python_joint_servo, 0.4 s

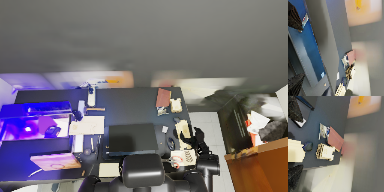R joints 31 -13 -22 -131 -7 39 31, 383 -329 219, 79 23 -56, 28 -96 0, 95. L joints 50 8 -17 -102 -11 -17 4, 208 66 107, 85 -32 -42, -35 -94 0, 95. Camera 57 -10 1467, 43 -1 -90, -3 -100 0
right.servo_j([0.547, -0.223, -0.382, -2.278, -0.118, 0.683, 0.542])
right.gripper.move(0.095)
left.servo_j([0.870, 0.148, -0.292, -1.782, -0.184, -0.304, 0.064])
left.gripper.move(0.095)

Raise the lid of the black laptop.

left.servo_j([0.737, 0.179, -0.421, -1.606, -0.174, -0.365, 0.187])
